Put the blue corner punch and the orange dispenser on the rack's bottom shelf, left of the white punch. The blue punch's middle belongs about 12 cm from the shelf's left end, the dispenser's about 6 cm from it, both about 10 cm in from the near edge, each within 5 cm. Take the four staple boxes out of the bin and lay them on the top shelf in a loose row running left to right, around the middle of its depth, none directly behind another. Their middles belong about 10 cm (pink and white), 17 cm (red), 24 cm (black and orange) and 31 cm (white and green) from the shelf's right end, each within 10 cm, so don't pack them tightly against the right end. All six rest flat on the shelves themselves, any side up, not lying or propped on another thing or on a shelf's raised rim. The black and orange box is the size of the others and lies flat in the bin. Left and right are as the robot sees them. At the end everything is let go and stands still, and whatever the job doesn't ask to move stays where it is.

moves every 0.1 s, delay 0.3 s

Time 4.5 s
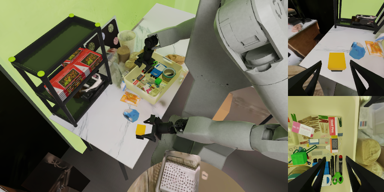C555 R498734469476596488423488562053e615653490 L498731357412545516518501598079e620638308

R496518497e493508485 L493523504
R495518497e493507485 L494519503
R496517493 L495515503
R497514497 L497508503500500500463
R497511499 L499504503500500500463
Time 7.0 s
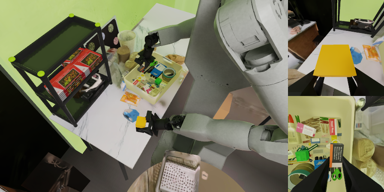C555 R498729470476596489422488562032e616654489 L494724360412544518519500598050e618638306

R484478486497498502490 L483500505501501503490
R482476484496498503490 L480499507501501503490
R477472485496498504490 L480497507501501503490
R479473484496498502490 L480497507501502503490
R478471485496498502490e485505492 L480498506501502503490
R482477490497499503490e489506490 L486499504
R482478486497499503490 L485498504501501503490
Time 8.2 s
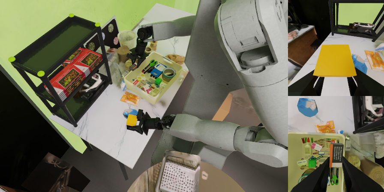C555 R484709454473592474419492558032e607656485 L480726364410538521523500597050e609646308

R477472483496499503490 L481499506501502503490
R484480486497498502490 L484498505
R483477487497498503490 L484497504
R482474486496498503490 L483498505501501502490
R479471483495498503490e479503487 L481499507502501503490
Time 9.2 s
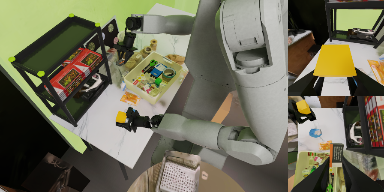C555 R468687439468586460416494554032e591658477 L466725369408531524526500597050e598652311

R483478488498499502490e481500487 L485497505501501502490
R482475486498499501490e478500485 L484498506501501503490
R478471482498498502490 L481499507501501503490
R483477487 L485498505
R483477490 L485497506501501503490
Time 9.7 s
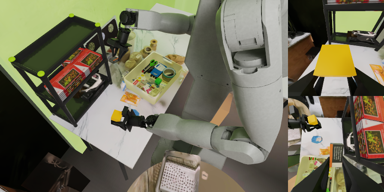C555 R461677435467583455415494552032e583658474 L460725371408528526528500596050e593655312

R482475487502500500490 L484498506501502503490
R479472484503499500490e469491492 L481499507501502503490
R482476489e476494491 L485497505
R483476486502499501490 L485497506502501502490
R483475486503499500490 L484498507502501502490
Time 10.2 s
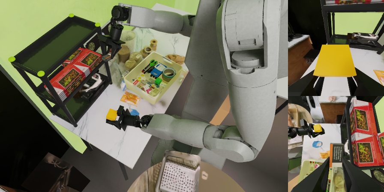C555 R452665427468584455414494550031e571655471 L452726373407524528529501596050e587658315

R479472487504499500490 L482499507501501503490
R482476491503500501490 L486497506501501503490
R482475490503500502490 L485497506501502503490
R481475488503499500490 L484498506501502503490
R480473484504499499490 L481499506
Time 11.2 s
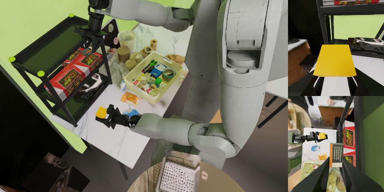C555 R436642414469587461412490546031e544642467 L438725377406517531532500595050e574662319

R479473496505500499490 L485496506501501502490
R475476501509501496490 L483499507501501503490
R469475504512502496490e461459496 L480499507502501503490
R467472505510502497490 L475498510502501503490
R468476502509501497490 L472498512501502503490
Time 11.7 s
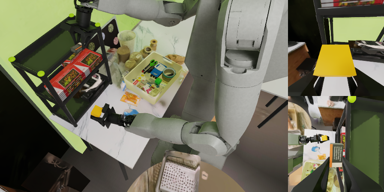C555 R428635410475592470411490545031e531631465 L431725379406513533533501594050e566663322

R469491508507501498490 L471498514
R471502509505501499490 L472498514
R474511511e489485494 L483498509
R477516509e492488496 L494498506
R478518512 L501499503
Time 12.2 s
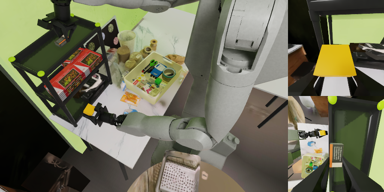C555 R412627412478596483412488546031e517615463 L418726383407510535535501594050e557665327

R475514513 L503501502
R477513507 L502500502
R478515504 L501499502
R485517502e493490493
R491518501e496494499
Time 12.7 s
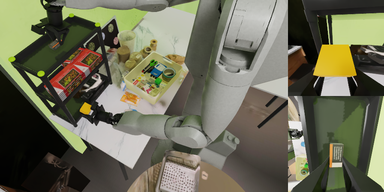C555 R402638418479597485412489546031e514611458 L416726384407510535535501594050e553665329

R496509503500499500514
R498503506500500500513
R499501506501501500509
R499500504
R500487504
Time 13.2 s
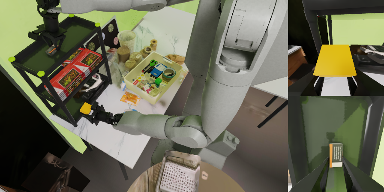C555 R397644417479596483411489545038e512608454 L416726384407510535535501594050e553665329

R500478504
R499478504e496487514
R502480501e498489516
R506483502
R506485502
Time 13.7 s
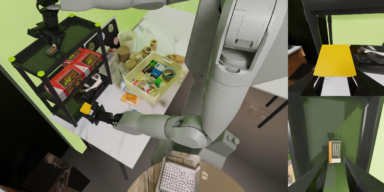C555 R397639418480596483411489545043e511606457 L416726384407510535535501594050e553665329

R506490502
R504493502
R504494501
R505494500e500494512
R505493501e500493513
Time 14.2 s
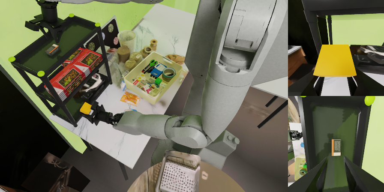C555 R400632417479596483412488545043e511604462 L416726384407510535535501594050e553665329

R503490504
R499492504
R499495503
R500498501
R499498501
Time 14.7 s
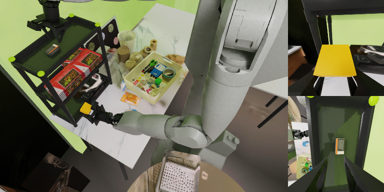C555 R402631417480597484411489545043e511603465 L416726384407510535535501594050e553665329

R499499502
R499499502
hold
R511499497498500501500 L490502505
R522500493495500501500 L480504510
R532502492493499501500 L470505514
R537511492493499500500 L464501518501499500490
R539512492492499500500 L462500520
R527511492494500500500 L474499515
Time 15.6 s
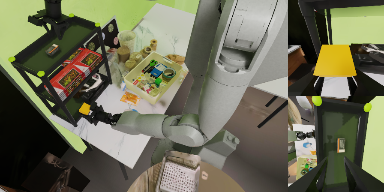C555 R408626414476595479412487545043e515608469 L411729385407511535535502594050e548665332

R528509486494499500500e520534488 L478502511499499498490
R528506486494499500500 L480509508498498495490
R531506485493498500500 L478515509497498493490
R531511488493497500500 L476511512498498494490
R530515493494496500500 L473506511498497494490
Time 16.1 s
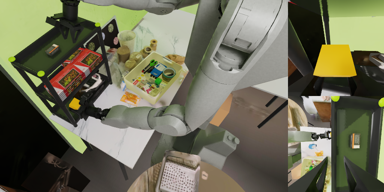C555 R421629413475593472412490546043e525623469 L399729392407511534535501594050e535663341

R528518499495496499500 L472504510498497493490
R524521505496496499500 L475504508498497492490
R522524507497494499500e523514516 L476505506498496492490
R522526507497493499500e522512518 L479506504498496492490
R519527512498493499500 L480505505498496491490
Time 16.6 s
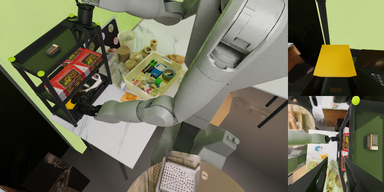C555 R436634409477589460409495541043e537636469 L387735396408526530531501595050e522659350

R518526510498494500500 L481503504498496493490
R519527507498494499500 L481501503498496494490
R520526506497493499500e520507517 L483501502498496494490
R519525508497493499500e519504521 L484502501499495494490
R519527514499493499500 L490502501500497497515
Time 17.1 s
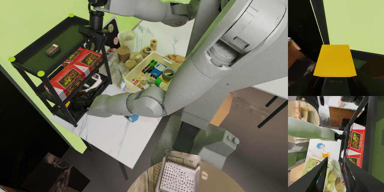C555 R444645413482587455405497532043e546641474 L379738398411538524526501596050e512654357

R517524512499494500500 L496501502500499499515
R519525507497494499500 L500500502500500499511
R520526506497493499500e518502518 L502502500
R520526507498493499500e517498522 L512503498499499500500
R520527513499493498500 L519501497
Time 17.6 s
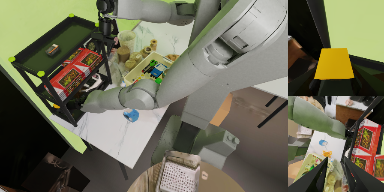C555 R452656418488586450402498521043e555644481 L373738399412543519522501598062e505650361

R515522515499494500500 L526503497500498500500
R517523510499494500500 L529506496
R520526507500493499500e514497518 L528505497500499500500
R521527506501493499500e513494520 L526502498500499501500
R520526511502493500500 L526501496
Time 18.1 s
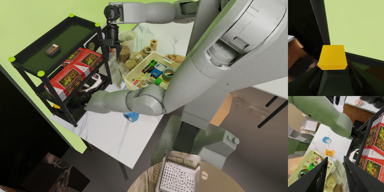C555 R461667422495584446400499507043e564645488 L381737398411542518520501598063e515656357

R514521514502494501500 L527499496500499501500
R516522511502493501500 L529500493
R517523510502493500500e510495514 L531502490
R520527508502493500505e510495514 L532502489500501500500
R520526510503493500505 L531501488
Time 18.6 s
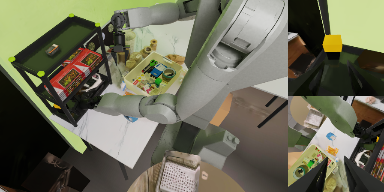C555 R470679426502585448400499494043e570644495 L393735397409539517518500598063e530662351

R517523511503493500500 L530501487
R516522510502493501500 L529500487
R517523509502493501500 L529499486
R519525509502493500500 L528499485
R520527508502493499500e509497508 L529499487498502499500
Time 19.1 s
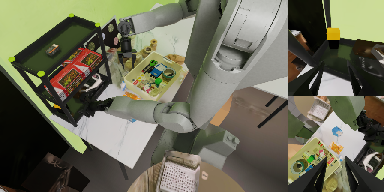C555 R479691430508587452402498482047e575643499 L408735394410539518519499598063e545665343

R520526508502493500500e508497508 L530499489498503498500
R518524510503493500505 L531497492498504497505e530499485
R517523510503493501505 L531497495497505496505e529498485
R518525511502492501505 L534496497497505496508
R521528511502492500500 L537496498498506496506
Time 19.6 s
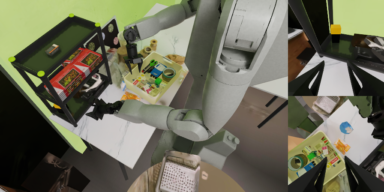C555 R490704433514589458405500468049e579642502 L421733389411541521523500597064e559665335

R524531511503491500500 L539496497498507496500
R518522506502494500500 L528500495498505496500
R515519505501495500500 L524499495497504497500
R515522505501494500500 L525497498498504497500
R515526505502495500500 L529492500498505497505
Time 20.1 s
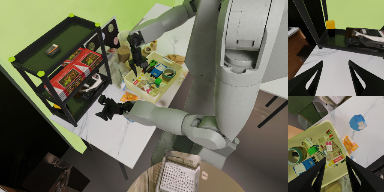C555 R498715439518592464410500456053e583642504 L438730388416547527531501595071e572663326

R515529503502496499500 L532496498498506496505
R513530497 L534499497497506496506
R508528495 L532498495497505497500
R504516494 L531496497498505497505
R503506494 L531496498498506496500
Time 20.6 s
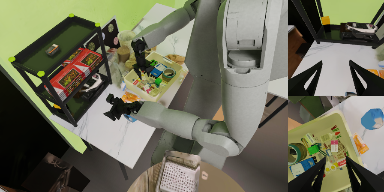C555 R503727443519593469413501450053e585642504 L451728388421552533539501592076e581660318

R501501496 L534496497497506496507
R501500497 L537495496497507496506
R501500497 L539496497497507495500
R501501497 L528499497498505497500e515490488
R501501497 L523498497498504498500
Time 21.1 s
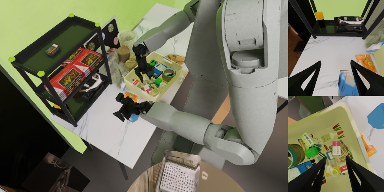C555 R504731442520593469413502450053e586644502 L464725388427557538546501589083e589656311

L525497498498504497500
L517496498498503498500
L517503499498503498505
L517508499498503498505
L517508500499504497500
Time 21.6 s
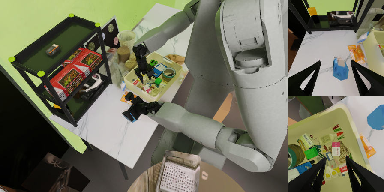C555 R504732441520593468414501450053e586644502 L478723387433561542553500585084e596651304

L512506499499503498500
L504507498
L500508500
L500510500
L499508501
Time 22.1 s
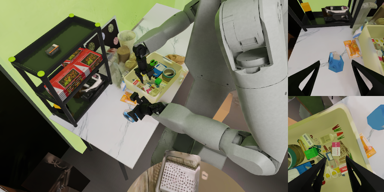C555 R504732441520593468414501450053e586644502 L484725388437563545557499582088e598649301

L498508501
L499508501
L499507501
L499503501
hold
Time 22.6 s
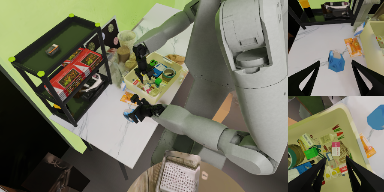C555 R504732441520593468414501450053e586644502 L485730387437564544557500582088e596650302

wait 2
R500506499 L498510503
R501513497 L496519504
R502518496 L495525505
R504520494 L494524505
R504520494500499500505 L494523506
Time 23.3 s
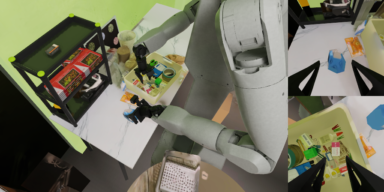C555 R504733441519593468413501450053e585645501 L484734388437564544558500582088e595651304

R503519494500499500505 L494523506
R502517495 L495520504
R502516495 L495516503
R502514496 L497509502499501500473
R502512497 L499504501499501500473
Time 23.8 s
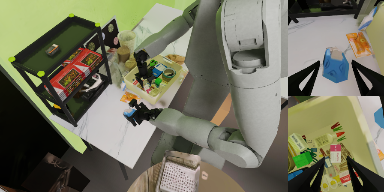C555 R505742439519593468414501450058e585647498 L482745390437564544558500582088e590655309

R501507498500500500465 L500501500500500500485
R500504499500500500465 L500499499500500499491
R500501500500500500479 L500500500500500499491
R499500500500500500492 L500501499500500500491
R498488502500500500492 L500489499
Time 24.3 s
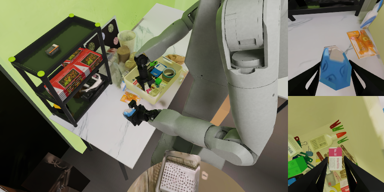C555 R506747438519593468414501450032e584648495 L481748391437564544558501581071e589656310

R497476504500500500492 L500476499
R496467505 L499465501
R495465510 L501463500
R493463513 L500464496
R492461511 L499462496
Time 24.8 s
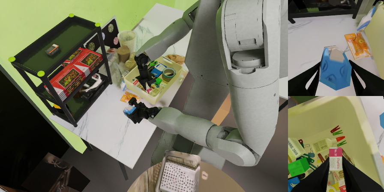C555 R507741436521592466415500448032e585647497 L482740394438564546559499581071e590655309

R495476507 L500477498
R497491505 L500492499
R499499504 L501502497
L500502498
Re502503497
